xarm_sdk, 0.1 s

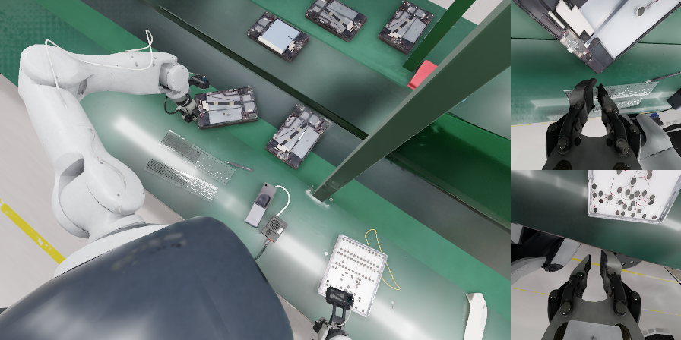R 271 -272 122, 13 11 -98, 64 -77 0, 17. L 250 545 79, 4 -15 -99, 45 -88 15, 3. Camera 199 14 1029, 14 24 -96, 85 -52 0
right.set_servo_cartesian([271.1, -272.1, 121.9, -179.8, -10.1, 39.8])
right.set_gripper_position(119)
left.set_servo_cartesian([249.9, 545.0, 79.4, 171.5, 1.7, 26.6])
left.set_gripper_position(20)

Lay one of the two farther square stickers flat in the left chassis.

right.set_servo_cartesian([271.3, -272.1, 121.8, -179.9, -10.2, 39.8])
right.set_gripper_position(122)
left.set_servo_cartesian([291.0, 542.8, 50.2, 176.4, 0.6, 26.8])
left.set_gripper_position(0)
